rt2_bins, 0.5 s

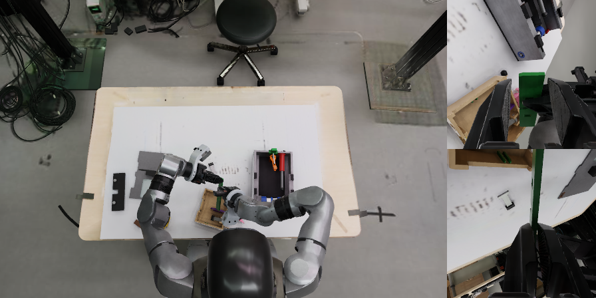R 253 37 113, 47 46 -75, -13 88 46, 3. L 285 44 131, -14 -82 -56, -46 -45 77, 30. Camera 65 38 1115, 31 -1 -95, -1 -100 1

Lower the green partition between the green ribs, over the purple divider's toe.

0 128 128 128 128 128 128 255 129 134 132 128 128 128 162
